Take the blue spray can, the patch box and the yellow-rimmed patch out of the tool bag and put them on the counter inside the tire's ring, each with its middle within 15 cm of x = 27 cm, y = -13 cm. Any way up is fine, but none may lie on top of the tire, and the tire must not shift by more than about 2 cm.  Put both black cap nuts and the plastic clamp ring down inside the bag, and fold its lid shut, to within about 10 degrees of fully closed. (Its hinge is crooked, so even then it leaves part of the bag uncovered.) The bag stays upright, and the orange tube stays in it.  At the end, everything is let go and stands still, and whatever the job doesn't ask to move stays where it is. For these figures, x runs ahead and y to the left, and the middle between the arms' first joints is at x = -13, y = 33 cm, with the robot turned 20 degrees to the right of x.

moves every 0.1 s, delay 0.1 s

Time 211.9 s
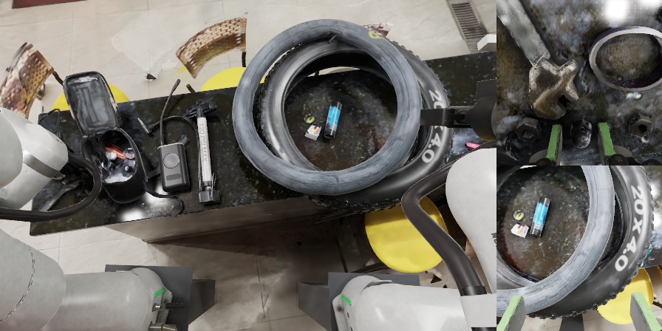C571 R588635320502589546600498499091e571589171 L368729323505600501454501589036e410572272

hold
hold
hold
hold
hold
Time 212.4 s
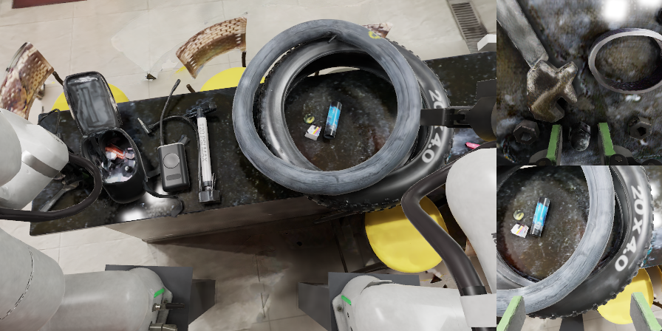C571 R588635320502589546600498499091e571589171 L368730324505600502454501589036e409572272

L500500500500500500464
L500500500500500500464
L500500500500500500467
L500500500500500500477
L500500500500500500481
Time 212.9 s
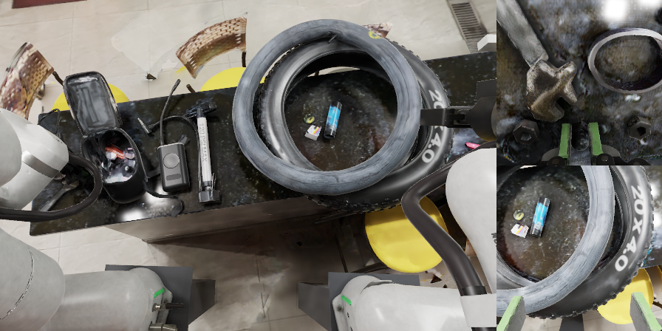C571 R588635320502589546600498499091e571589171 L368730324505600502454501589019e409572272

L500500500500500500481
L500500500500500500481
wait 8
L500488500
L499477500
L500464499
L503452498
L509445496
L514443494499500496490
